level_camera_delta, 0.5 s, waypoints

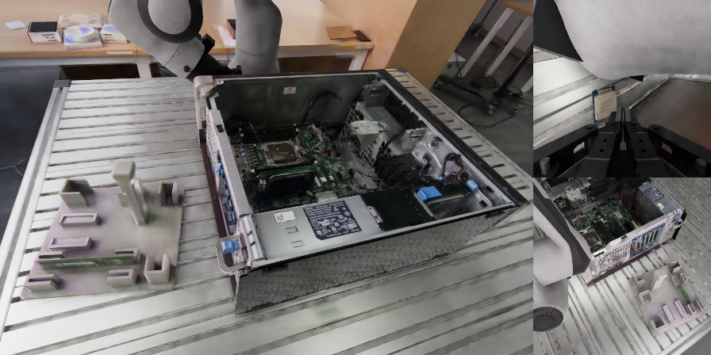R -8 403 612, 77 63 9, 63 -78 8, 1. Camera 466, 9 74 66, 99 -12 0

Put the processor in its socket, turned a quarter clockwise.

R508507502501500498499
